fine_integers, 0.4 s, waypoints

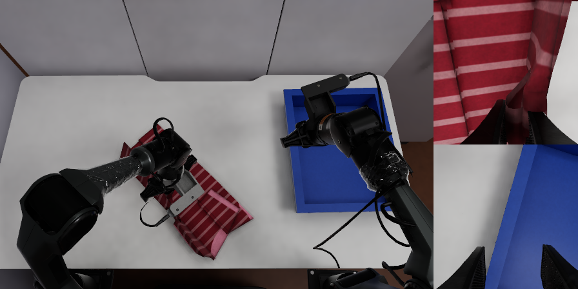R 330 -221 260, 41 6 -91, 31 -95 8, 34. L 241 109 80, -13 14 -98, -67 71 19, 12. Camera 11 -16 951, 38 0 -93, 0 -100 0
32965,-22062,25977,30167,5154,6572,3408,24139,10915,8049,11325,-28474,-2796,1175

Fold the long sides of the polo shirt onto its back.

31201,-26918,26358,30262,3099,7526,3468,24286,10809,7656,11314,-28388,-2879,0
